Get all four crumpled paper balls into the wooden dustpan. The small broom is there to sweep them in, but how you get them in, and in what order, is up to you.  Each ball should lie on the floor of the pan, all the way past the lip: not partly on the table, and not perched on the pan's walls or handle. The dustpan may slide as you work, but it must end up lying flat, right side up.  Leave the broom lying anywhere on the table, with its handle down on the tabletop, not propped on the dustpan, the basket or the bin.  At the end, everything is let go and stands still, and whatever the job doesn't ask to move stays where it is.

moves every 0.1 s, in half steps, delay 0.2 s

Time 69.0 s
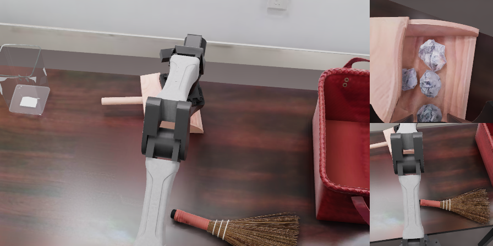C549 R502793512481591536595509528051

R527418499514502498500
R530382480512502499500
R532346465514500498500
R535322466520500497518
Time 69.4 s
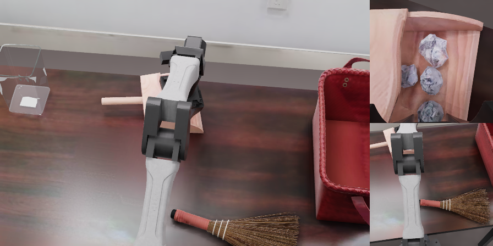C549 R501794510480593532595511528049

R535312477526498496518
R526342487526496496515
R517382494522494498500
R512420499518494499500
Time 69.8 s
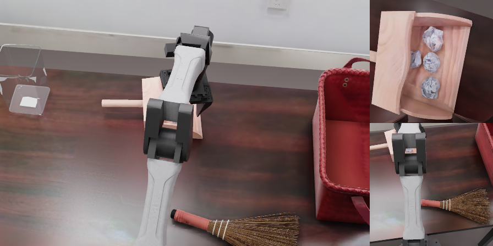C549 R504778501480594528596512525070

R511436501516496500500
R510444506516496500500
R510444506516498500500
R510446506516498500500
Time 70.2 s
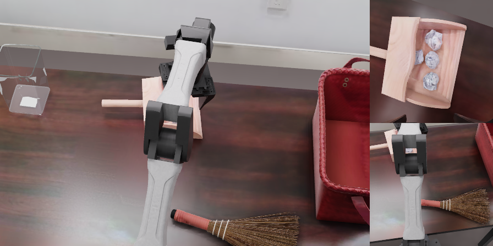C549 R505773500481594529596511527074

R510448506516498500500
R509450504515498500500
R505454503512498499500
R500466502510498499500
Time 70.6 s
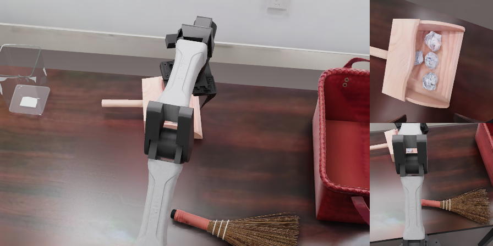C549 R506771501480593531596511527074

R498484500
hold
R499516496
R500522498494500501500
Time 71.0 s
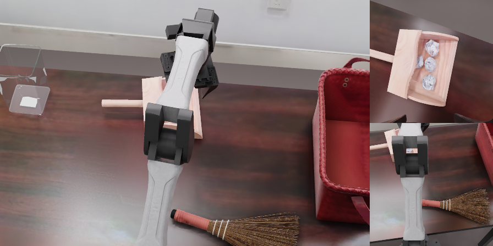C549 R506763502481590538595508529074

R500522498494500501500
R500520498494500501500
R500518498
R500516498
